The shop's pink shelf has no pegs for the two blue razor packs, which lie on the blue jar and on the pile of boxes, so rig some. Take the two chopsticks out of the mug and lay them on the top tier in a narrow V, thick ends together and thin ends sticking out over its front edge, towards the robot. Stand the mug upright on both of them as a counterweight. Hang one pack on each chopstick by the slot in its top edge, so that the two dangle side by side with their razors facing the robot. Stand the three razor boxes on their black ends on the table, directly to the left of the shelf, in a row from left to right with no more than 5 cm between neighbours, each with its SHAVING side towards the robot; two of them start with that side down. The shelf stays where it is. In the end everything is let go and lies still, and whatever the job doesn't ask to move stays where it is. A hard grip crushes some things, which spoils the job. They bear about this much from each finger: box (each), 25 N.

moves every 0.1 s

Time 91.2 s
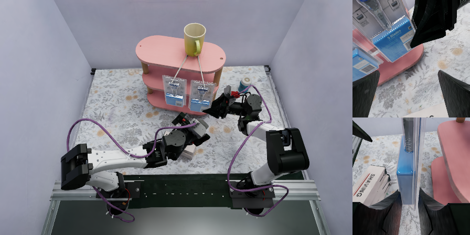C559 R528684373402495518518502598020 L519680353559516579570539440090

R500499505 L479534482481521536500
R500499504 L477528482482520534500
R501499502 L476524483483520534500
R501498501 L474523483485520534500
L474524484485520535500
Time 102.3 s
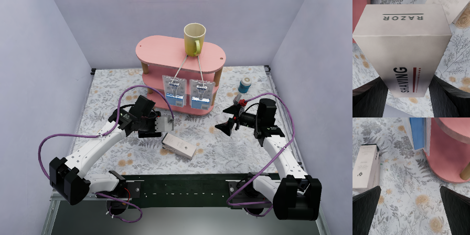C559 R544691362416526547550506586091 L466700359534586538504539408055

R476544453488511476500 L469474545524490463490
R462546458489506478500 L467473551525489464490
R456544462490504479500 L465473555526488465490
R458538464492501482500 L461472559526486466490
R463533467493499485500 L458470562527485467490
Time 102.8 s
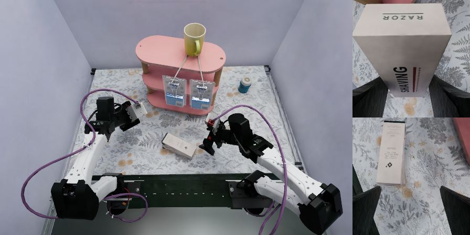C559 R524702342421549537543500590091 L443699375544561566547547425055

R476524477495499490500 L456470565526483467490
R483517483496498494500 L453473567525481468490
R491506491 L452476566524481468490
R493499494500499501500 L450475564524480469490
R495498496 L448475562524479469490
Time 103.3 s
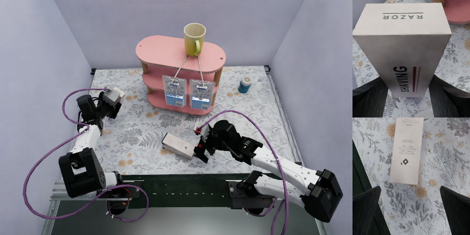C559 R519708337425558532541501591091 L420702397534536587583532454055

R496498498 L447475559523478470490
R496497498 L447478557522478471490
R496498498 L445478557521477473490
R496498498 L449477559520480479490
R496498498 L455479558519483485490
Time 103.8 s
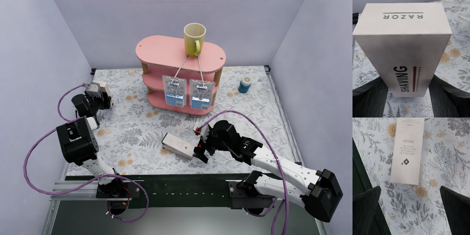C559 R519708337425558532540502591091 L401711416515522596599503484055

R497497499 L471483555516490493490
R498498500 L484488552512495498490
L494486546511499501490
L499484541511500502490
L505480532511502503490
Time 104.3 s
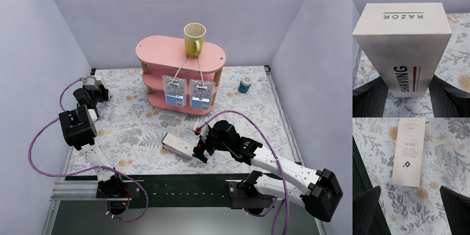C559 R518707337424557532540502592091 L394717430508520598600497492055

L506479524510502503490
L504476517510502503490
L502473514510501503490
R501502499 L502474512510501502490
R501502499 L503476510510501502490
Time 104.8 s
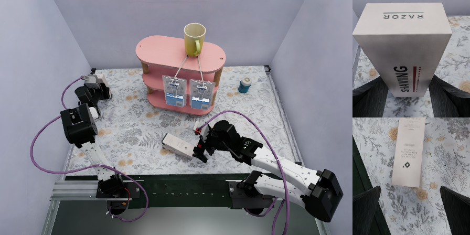C559 R518707337424556533540501592091 L395717434509519598600498491055

R501502499 L503477510509501502490
R501502499 L503478510509501502490
R501502499 L503478509509501502490
R501502499 L502481507508501502490
R501502499 L500487504506501502490
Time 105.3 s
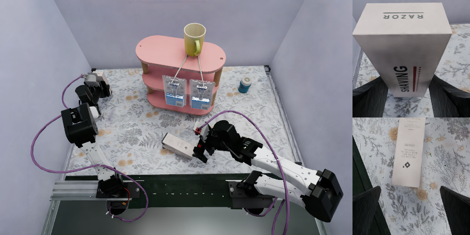C559 R518707337424556533540501592091 L396713436510514599600499490055

R501502499 L499492502503500501490
R501502499 L500497501
R501502499
R501503499 L500502499
R501502499 L500502499
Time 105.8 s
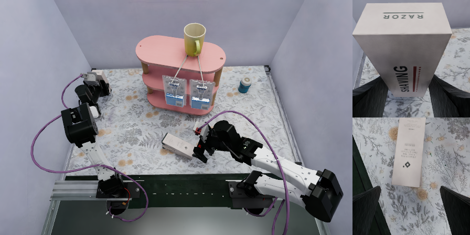C559 R518707337424556532540501592091 L396711437510510599600501490055

L500502499
L500502499
L500502499
L500502499
L500502499
L500502499
R494500507501505502500 L500507499
R487499515503511504500 L500511499
R479505516503513505500 L500516500498500500490
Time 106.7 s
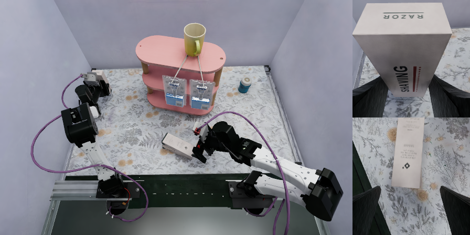C559 R517708337425556535543501590091 L396712437510511599600500490055

R473511516502514505500 L500520500
R475517511501510504500 L500518500
R479517508501507504500 L500514500
R486517507502504504500 L500510500
R491517506502502504500 L501508499
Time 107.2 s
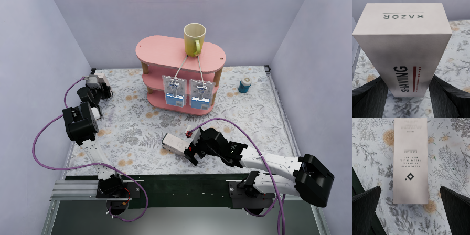C559 R511716338428557540549502587091 L396718437510514599600499490055

R494516505502501503500 L501507499
R496515504501501502500 L501507498500500501490
R497509503501501502500 L501506498
R497506503501501501500 L501505497
R497503503501501501492 L501505497
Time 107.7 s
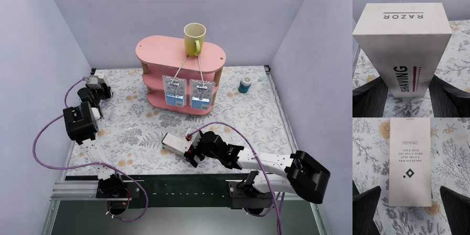C559 R511723337429558540549502587090 L395718437510513599600499490055

R497502503500501501492 L501505497
R498501503500501501487 L501505497
R498500503500501501492 L502505497
R498500503500501501495 L501505498
R498500503 L501504498
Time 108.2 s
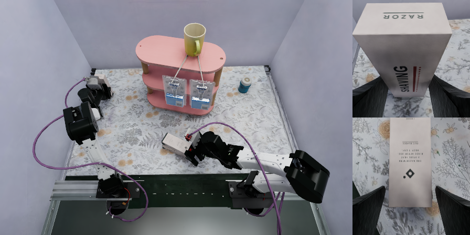C559 R511723338429558540549502587077 L396719436510513599600499490055

R498500503 L501503499
R498500503 L501503499
R498499502 L500502500
R498499502 L500502500
R499499501 L500502500
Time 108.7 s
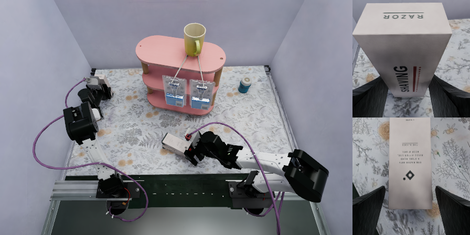C559 R510724338428557540550502587077 L396719436510513599600500490055

hold
L500502500
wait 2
L500502500
R500500500500500500493
R500500500500500500493
R500500500500500500486
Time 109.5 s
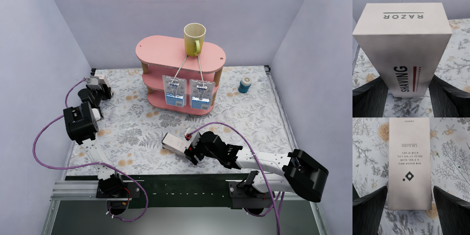C559 R510723338428557540550502587069 L396719436510513599600500490055

R500500500500500500486
R500500500500500500486
R500500500500500500486
R500500500500499500486
R500500500500499500486
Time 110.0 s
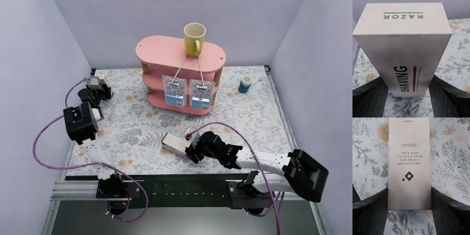C559 R510723338428557540550502586056 L396719436510513599600500490055

R500500499500499500493
R500500499500499500493
R500500499500499500493
hold
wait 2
L500501500500500500519
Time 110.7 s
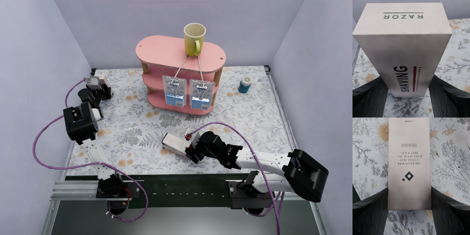C559 R510723338428557540550502586056 L396719436510513599600500490056

L500501500500500500519
L500501500500500500517
L499497500
L499493500
L499493501
L499493501
L499493500
L499493500
L499493501
L499493500
L499494500
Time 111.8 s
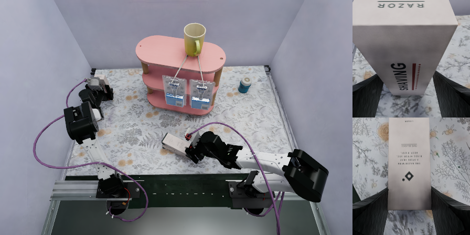C559 R510723338428557540550502586056 L396721436510514598600499490073

L499494500
L499495500
L499496500
L500496500
L500497500
L500497500
L500497500
L500497500
L500497500
L500497500
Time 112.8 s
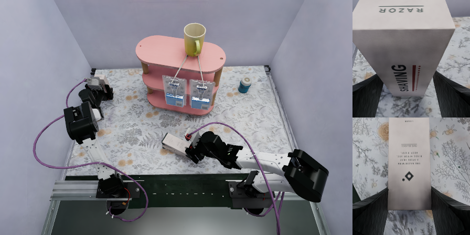C559 R510724338428557540550502587056 L396720436510513599600500490073

L500498500
hold
hold
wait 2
R506498495497500496490 L501502490497501500500
R513495491494500492490 L502503480494502500500
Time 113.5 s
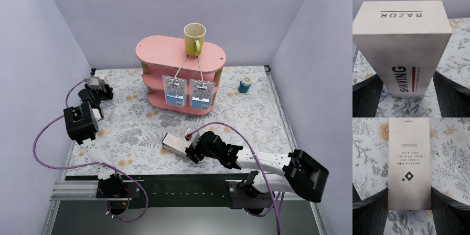C559 R511723338429558540550502587056 L396720436510513599600500490073

R514480489491503492490 L501500467492502500500
R512466489489505494490 L499496459492502501500
R505448488483512500490 L499487454496500504500
R498433486478518507490 L503482453500498506500
R492423484474523513490 L521477451505497508517
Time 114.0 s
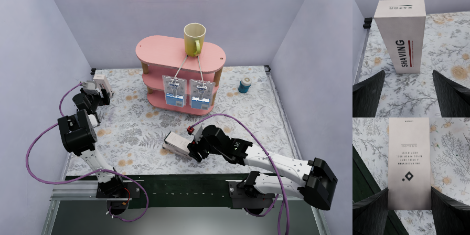C559 R513708334432564537557514581056 L397712420508516598600503492075

R489420481471526516490 L534472451510497510517
R488424480469525517490 L541472449511496512513
R488427480469525518490 L546472450511496512500
R488432483469524518490 L544475449509495513500
R487437484469523519490 L540480448507493512500
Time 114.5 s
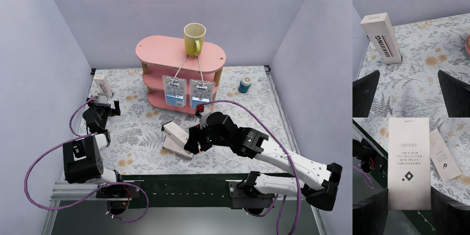C559 R509681329429560537568549554056 L415699398506503600598517494090

R487445486469522519490 L536487448504492513500
R487452488469521519490 L534494448501491514500
R488459490468521519490 L532499448499491517500
R489460492468521519490 L529502449498490519500
R490460494469521519490 L527499449499490522500
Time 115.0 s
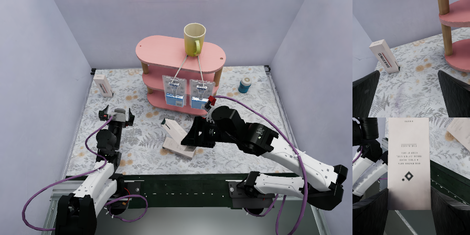C559 R507668326425557535564575515056 L435683376507483598594533499090

R491458496471520520490 L526496451500490524500
R492461497476517518490 L526492451501491524500
R493464497481514515490 L527489453502492524500
R495468498489509512490 L530492455501495525500
R496470498494506510490 L533489455502498525500
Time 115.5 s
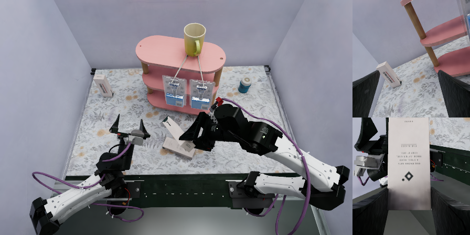C559 R505661325424555534554583485055 L454670354520469593587549497090

R497475500499504508490 L537489454503502527500
R497477500501502506490 L543489454504506528500
R497478500502501506490 L553493452505509532500
R497478500502501505490 L559492449508511533500
R497479500502501505490 L554488453509511528500
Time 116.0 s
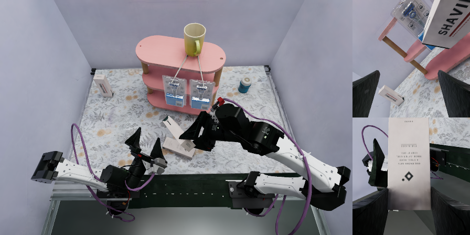C559 R505659324423553534551584484055 L477667332549474583564576485090

R497481500502501505490 L549487458508511523500
R497490500501500503490 L534489471506507515500
R498497501 L525492480504506510500
R498499502 L520499487504503509500
R498499502 L516503491504502508500
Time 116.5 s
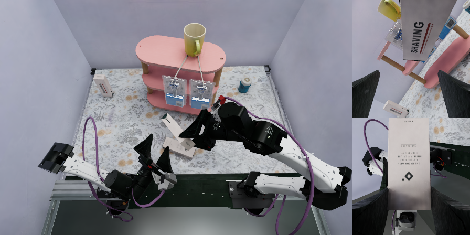C559 R505656324421551534549586484055 L486663323559476577555582483090

R498499502 L514505493504501508500
R498499502 L513504494503501507500
R499499502 L511502495503501506500
L511502495503501506500
L510502495503501505500
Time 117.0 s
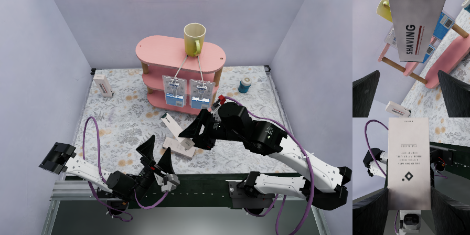C559 R504655324421550535548586485055 L488663323560477577552584484090

L508502496502501505500
L505501497502501503500
L502499499
L499498500
hold
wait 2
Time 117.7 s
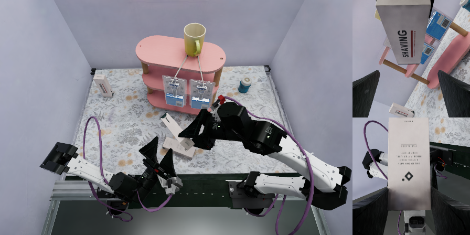C559 R504655324421550535548586484055 L489664322561479576548587486090

hold
hold
hold
hold
L510501502500503501500
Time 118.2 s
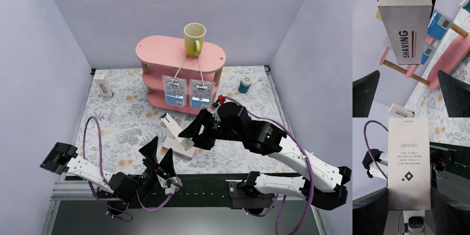C559 R504655324421550535548586484055 L490664322562478576548587486090

L519502503500506503500
L523499511500506502500
L524496517499504501500
L521496520
L519496519498502500500
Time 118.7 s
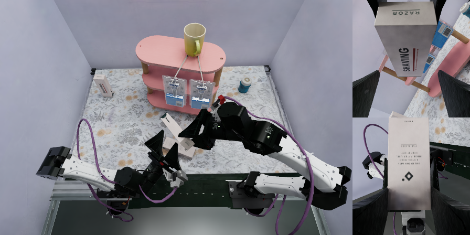C559 R504655324421550535548586484055 L495661326564478574548587485090

L518497517498501500500
L517499517
L514499515499499500500
L510499515
L506499511498498499500
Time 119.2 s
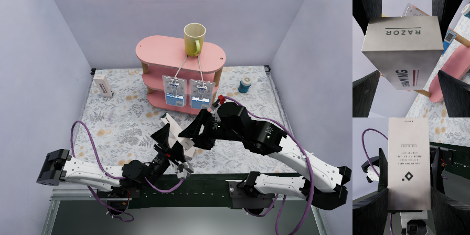C559 R504655324421550535548586484055 L500660332564478574547587486090

L503499509498498499500
L501499506498498498493
L500501506498498499493
L500502505498497499487
L499502505498497499491
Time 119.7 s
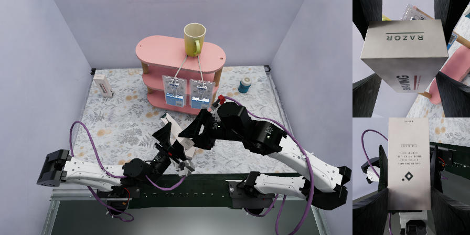C559 R504655324421550535548586484055 L501659333564478574547587486079

L499502505498497499494
L499501505498497498500
L498500504498498498500
L498500504498498498500
L497499502
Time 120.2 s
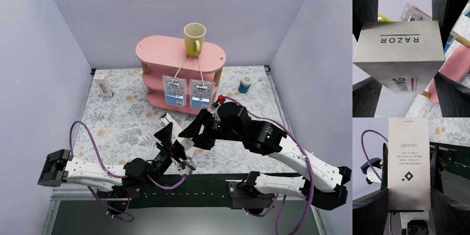C559 R504655324421550535548586484055 L501660334563478575547587485076

L497499502
L498500501
hold
L499500500500500500493
L499500500500500500493
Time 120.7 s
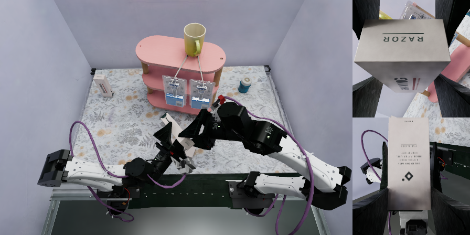C559 R504655324421550535548586484055 L501659335562479576548586485072

L499499500500500500486
L499499500500500500486
L499500500500500500486
L499499500500500500486
L500499500500500500486
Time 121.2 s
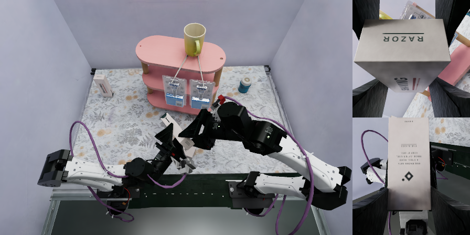C559 R504655324421550535548586485055 L501660335562479576548586485056

L500500500500500500493
L500500500500500500493
L500499500500500500493
hold
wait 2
R500500499500500500531
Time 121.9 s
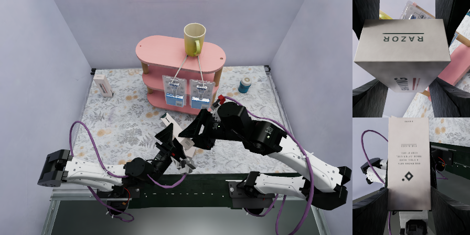C559 R504655324421550535548586485057 L501659335562479576548586485056

R500501499500500500531
R500501500500500500526
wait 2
R500502499
R500502499
R500502500
R500502500
R500502500
R500502500
R501502500
R501502500
R500502500
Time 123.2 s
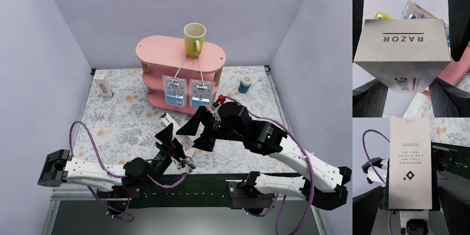C559 R504655324420549535547587485085 L500659335562479576548586485056

R500503500
R500503501
R500503501
R500503501
R500503500
R500503500
R511504494498500496500
R523504488497499494500
R533494483500497494500 L501501499500501500490
R540482480505495496500 L503503498499502499490
R531486491517490497506 L496511507494503496490
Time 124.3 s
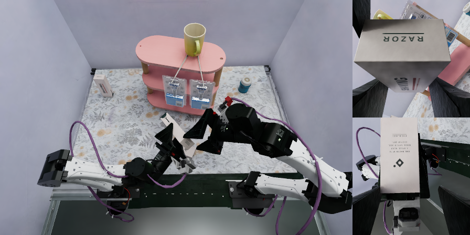C559 R512654321422552535551585487086 L500659335562479576549586484056

R521497500527485496506 L490519516490503492490
R509523509532482490505 L477529530485502489490
R501544515534481486500 L469541538482501488490
R497552517534480484500 L466549542480502489490
R496553520535481484500 L467550542480502488490
